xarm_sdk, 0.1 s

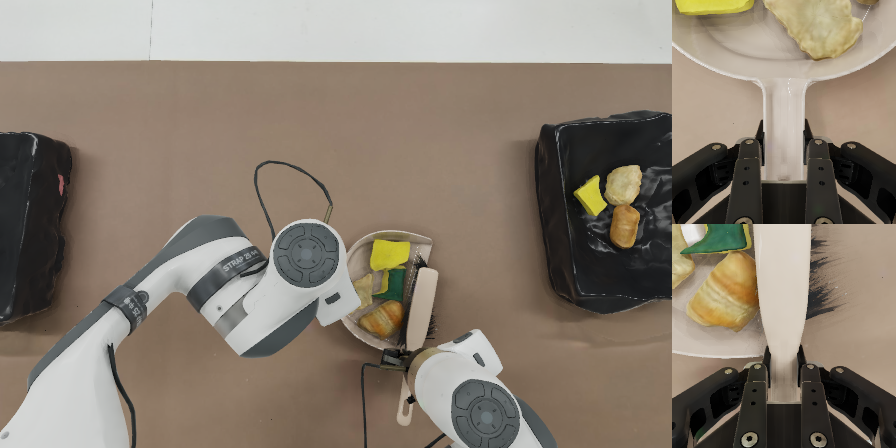R 349 -137 57, 0 1 -100, -25 -97 -1, 24. L 513 35 64, -2 -1 -100, -96 28 1, 30. Camera 496 25 856, 12 -4 -99, -1 -100 3
right.set_servo_cartesian([348.9, -136.7, 57.3, -179.5, 0.1, -14.5])
right.set_gripper_position(231)
left.set_servo_cartesian([513.4, 35.2, 64.2, 179.2, -1.0, -106.3])
left.set_gripper_position(294)

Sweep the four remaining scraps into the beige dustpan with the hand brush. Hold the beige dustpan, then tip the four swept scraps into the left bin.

right.set_servo_cartesian([355.1, -110.0, 59.9, -180.2, 0.3, -15.7])
right.set_gripper_position(3)
left.set_servo_cartesian([517.3, 30.5, 63.4, 179.5, 0.5, -106.0])
left.set_gripper_position(4)
